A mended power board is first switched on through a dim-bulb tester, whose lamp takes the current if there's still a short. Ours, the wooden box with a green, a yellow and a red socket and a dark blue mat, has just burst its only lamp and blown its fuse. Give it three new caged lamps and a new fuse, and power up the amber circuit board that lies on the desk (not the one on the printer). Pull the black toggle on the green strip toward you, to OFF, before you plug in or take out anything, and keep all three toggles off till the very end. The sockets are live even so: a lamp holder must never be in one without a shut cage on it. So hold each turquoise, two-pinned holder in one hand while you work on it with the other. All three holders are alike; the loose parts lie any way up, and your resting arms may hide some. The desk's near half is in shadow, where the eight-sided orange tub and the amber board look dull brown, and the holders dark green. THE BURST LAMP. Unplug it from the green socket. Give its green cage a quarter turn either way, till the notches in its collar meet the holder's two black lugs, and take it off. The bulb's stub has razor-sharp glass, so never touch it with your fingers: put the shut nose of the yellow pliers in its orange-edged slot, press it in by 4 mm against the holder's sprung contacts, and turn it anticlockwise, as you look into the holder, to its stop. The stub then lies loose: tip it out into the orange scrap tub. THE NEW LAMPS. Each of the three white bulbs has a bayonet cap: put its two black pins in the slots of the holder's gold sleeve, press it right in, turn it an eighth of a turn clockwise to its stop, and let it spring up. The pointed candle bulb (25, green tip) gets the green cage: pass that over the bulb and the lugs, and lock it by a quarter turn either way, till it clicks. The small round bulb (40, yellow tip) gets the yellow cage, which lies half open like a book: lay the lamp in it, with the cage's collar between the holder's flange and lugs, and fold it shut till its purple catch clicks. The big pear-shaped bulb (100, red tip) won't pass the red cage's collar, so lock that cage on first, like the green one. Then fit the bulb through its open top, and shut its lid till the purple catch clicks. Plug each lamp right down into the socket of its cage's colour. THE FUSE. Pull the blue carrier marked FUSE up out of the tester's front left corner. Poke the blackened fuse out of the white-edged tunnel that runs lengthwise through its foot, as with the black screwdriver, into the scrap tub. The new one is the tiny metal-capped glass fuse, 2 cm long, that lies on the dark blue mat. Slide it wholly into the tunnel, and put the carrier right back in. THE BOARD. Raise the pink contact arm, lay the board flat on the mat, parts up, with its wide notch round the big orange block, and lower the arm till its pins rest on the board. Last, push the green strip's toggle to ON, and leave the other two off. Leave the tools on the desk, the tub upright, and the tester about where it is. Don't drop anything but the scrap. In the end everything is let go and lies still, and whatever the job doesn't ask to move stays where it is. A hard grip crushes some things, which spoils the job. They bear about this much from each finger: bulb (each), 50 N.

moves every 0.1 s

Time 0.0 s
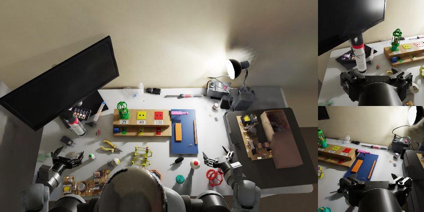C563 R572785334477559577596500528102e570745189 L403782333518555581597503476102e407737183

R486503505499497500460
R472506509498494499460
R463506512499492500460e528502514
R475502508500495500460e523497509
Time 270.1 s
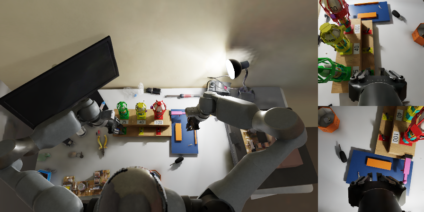C563 R546805364479598497480499598013e607674315 L459806363543590503496505400025e364716300

R516519483500496497500 L477504508498498510500
R519523478500495497500 L477502511499498511500
R513516483500497498500 L484501508499498508500
R509512486500498499500 L486501506499498507500
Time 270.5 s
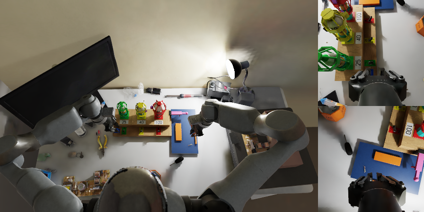C563 R552812358483598496475499597013e608675314 L451807366531595502498503400025e366714304

R509511489500497498500 L486502506499498506500
R509512488499497498500 L487502506499499506500
R506509491 L488502505499499505500
R505508492500498499500 L491501504499499504500
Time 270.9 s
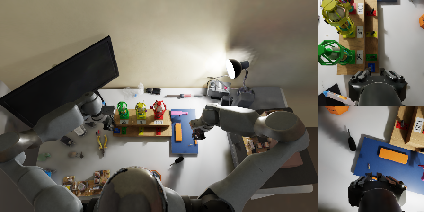C563 R555816355485599496472500596013e609676313 L447808367524597501499501400025e367713306

R505506493 L491501503500499503500
R503505494 L494500503500499502500
R503504495 L494500503500499502500e501490505
R503504495500499499500 L494501503500499503500e502489506
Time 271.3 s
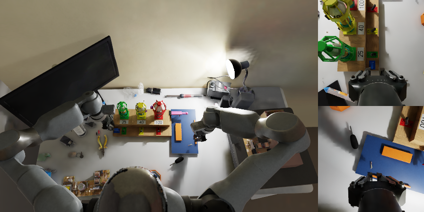C563 R557818353486599496472500596013e610677313 L445808368521598501500501400025e367711307

R502504495 L494501503
R502504495 L495501503500500502500
R501502497 L495500503
R500501498 L497500502
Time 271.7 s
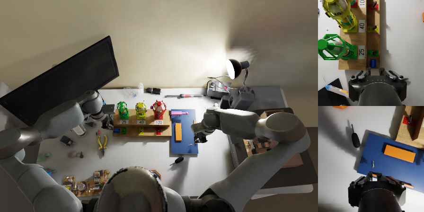C563 R558819352487599496471500596013e610677313 L444808369518598501500501400025e368710308

L498500501
L498500501
hold
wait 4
L503510501
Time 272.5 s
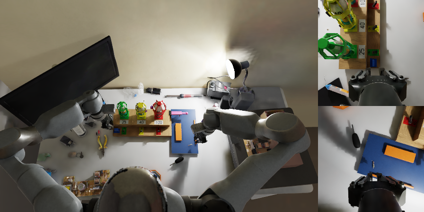C563 R558819352487599496471500596013e610677313 L443808369518598501500501400025e368710309

L507518502
L507517500499501501500
L504513500
L503512501
